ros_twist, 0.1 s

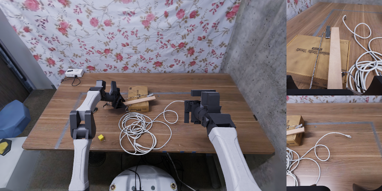R 337 -249 237, 76 1 -65, 2 -100 0, 73. L 569 136 69, 24 -87 -42, -97 -26 -1, 47. Camera -100 -29 837, 70 3 -71, 3 -100 -2

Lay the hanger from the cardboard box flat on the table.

right_twist: {linear: {x: 0.000, y: 0.000, z: 0.000}, angular: {x: 0.00, y: 0.00, z: 0.00}}
right_gripper: {position: 0.073}
left_twist: {linear: {x: 0.000, y: 0.000, z: 0.000}, angular: {x: 0.00, y: 0.00, z: 0.00}}
left_gripper: {position: 0.048}
